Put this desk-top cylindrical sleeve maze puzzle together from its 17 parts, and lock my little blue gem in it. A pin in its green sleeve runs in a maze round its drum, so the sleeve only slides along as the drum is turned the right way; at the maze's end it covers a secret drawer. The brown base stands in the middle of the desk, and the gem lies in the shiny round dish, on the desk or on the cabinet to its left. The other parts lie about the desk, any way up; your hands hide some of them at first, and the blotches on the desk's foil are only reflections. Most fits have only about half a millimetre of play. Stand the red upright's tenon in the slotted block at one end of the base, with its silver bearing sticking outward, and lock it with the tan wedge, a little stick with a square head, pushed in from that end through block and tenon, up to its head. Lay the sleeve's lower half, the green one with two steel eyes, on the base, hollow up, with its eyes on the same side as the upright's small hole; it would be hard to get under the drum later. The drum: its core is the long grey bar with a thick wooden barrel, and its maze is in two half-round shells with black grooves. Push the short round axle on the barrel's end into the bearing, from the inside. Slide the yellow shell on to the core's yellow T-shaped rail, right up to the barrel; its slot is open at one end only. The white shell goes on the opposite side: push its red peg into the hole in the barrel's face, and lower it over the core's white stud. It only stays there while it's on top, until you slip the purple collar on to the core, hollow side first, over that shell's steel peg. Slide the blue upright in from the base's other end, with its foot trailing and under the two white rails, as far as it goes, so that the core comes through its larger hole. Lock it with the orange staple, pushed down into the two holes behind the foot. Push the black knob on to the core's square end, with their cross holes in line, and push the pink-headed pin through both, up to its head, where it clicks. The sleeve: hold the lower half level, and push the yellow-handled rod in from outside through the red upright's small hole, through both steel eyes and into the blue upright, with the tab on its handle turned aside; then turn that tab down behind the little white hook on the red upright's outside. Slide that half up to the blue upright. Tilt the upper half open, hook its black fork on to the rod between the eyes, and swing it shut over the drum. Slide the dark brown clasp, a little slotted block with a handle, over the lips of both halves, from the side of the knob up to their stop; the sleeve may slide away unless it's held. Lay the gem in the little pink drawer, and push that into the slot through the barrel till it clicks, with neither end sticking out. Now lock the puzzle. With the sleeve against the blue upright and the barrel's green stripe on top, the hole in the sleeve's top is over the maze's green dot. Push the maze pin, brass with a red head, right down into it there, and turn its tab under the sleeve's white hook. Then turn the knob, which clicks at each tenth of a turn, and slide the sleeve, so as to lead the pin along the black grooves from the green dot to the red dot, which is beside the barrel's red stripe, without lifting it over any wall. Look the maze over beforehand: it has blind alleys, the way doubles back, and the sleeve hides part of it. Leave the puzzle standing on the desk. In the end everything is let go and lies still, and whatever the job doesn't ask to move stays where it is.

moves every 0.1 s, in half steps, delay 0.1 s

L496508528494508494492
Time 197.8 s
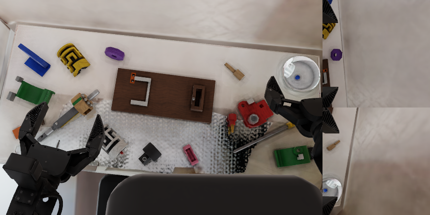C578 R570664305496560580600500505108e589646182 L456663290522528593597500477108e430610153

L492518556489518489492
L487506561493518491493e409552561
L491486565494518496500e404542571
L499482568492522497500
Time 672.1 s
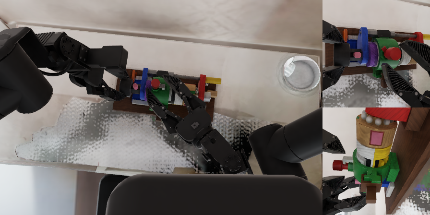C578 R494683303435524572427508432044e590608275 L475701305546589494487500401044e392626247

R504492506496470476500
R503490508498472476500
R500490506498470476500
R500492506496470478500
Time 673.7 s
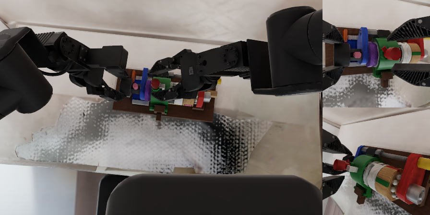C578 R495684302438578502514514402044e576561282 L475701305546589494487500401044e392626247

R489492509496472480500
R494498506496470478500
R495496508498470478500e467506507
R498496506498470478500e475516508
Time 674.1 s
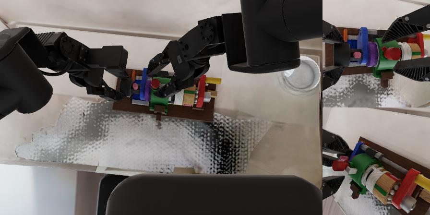C578 R496684303453587487537506407044e570560283 L475701305546589494487500401044e392626247

R490496503495472482500
R490498503497484490500
R494500504
hold
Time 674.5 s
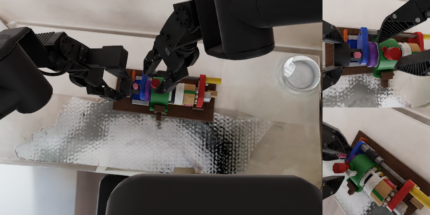C578 R495684303465591479550499414044e564562284 L475701305546589494487500401044e392626247

hold
hold
R500500498500498500486
R502500498502494500486
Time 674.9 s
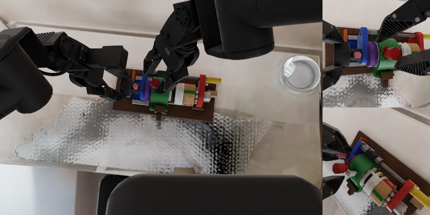C578 R495684303465591479550499414042e565562284 L475701305546589494487500401044e392626247

R502500500502496500460
R502500500500498500466e516510501
R502498500500500500478e516510501
R500500500500502500482
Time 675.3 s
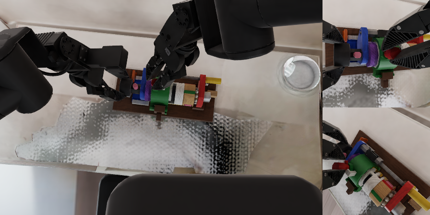C578 R495684303466592479553500415019e565563284 L475701305546589494487500401044e392626247

R500500500500500500482
R500500500500500500482
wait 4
R500498500500514500490
R500498500500528500490
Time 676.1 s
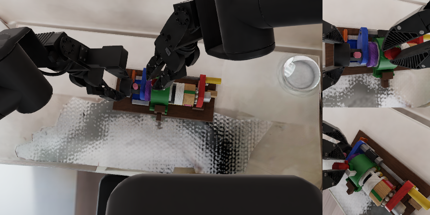C578 R495684303465592479550500414019e567563284 L475701305546589494487500401044e392626247

R502498500500532500490
R502498500500532500490e542514497
R502498500500534500490e546522500
R498498500500536502490
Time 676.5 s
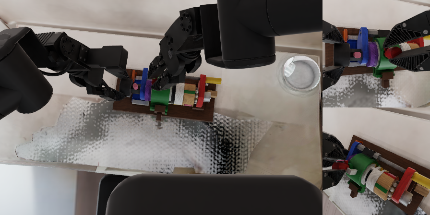C578 R496684303462592488529500404019e571563283 L475701305546589494487500401044e392626247

R498498500500532502490
R500498500500532500490
R500498500500534500490
R500498500500532500490e528522498
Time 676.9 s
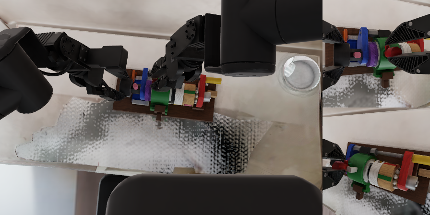C578 R496684303460592498504500400019e576565283 L475701305546589494487500401044e392626247

R500498500500532502490e530528498
R498498500500534502490
R498498500500534500490
R498498500500532500490
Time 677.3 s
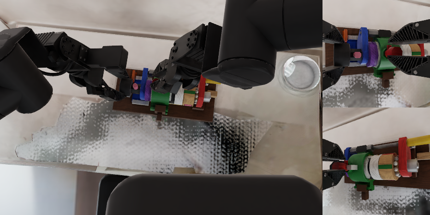C578 R496684303461592508480500402019e580569283 L475701305546589494487500401044e392626247

R498498500500532502490
R500500500502534502490e520524498
R500500500500534502490
R498500500500532502490
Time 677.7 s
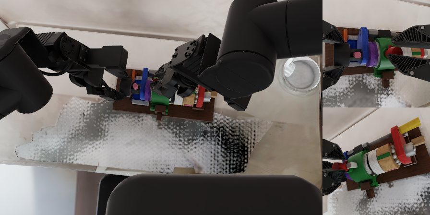C578 R496684303464592518456500410019e582572283 L475701305546589494487500401044e392626247

R498498500500532500490
R498498500500534500490
R498498500500534502490
R500500500500534502490
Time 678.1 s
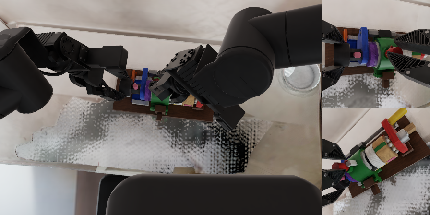C578 R496684303469592526436500423019e584576283 L475701305546589494487500401044e392626247

R500500500500534502490
R498500500500534502490
R498500500500534500490
R500500500500532500490
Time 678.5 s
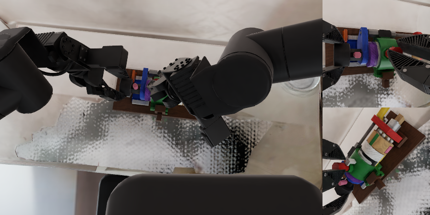C578 R496684303476591533419500442019e585581282 L475701305546589494487500401044e392626247

R498500500500532500490
R498500500500534502490
R498500500502534502490
R500500498500534500490
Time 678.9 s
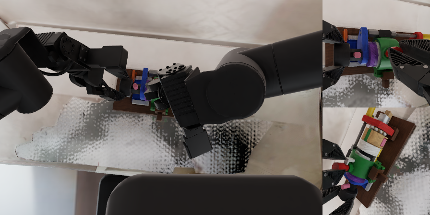C578 R496684303485591538407500463019e584586283 L475701305546589494487500401044e392626247

R500500498500534500490
R498500500500534500490
R498500498500534502490
R496500500500534502490e484544497
